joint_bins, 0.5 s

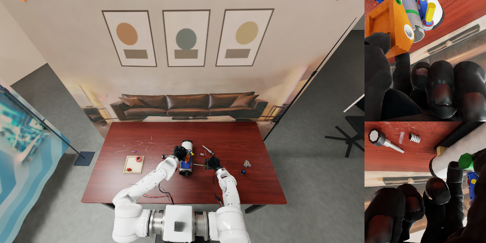R joints -106 -71 92 -107 -64 -19 9, 422 -172 138, 2 64 -77, -100 3 0, 12, tips -47 -143 167, -21 -159 156, -30 -151 102, -14 -149 95, -2 -130 70. L joints 66 -62 -44 -125 76 20 -51, 432 -14 267, 12 -41 -91, 98 -11 17, 14, tips -18 142 198, -6 156 185, -1 133 118, 2 131 100, 14 126 83. Camera -71 -30 1282, 63 4 -77, 4 -100 -2

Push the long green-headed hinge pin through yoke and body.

134 130 124 129 132 123 132 8 128 128 128 128 128 128 128 128 128 128 128 128 128 128 128 128 128 128 128 128 128 128 20 128 128 128 128 128 128 128 128 128 128 128 128 128 128 128
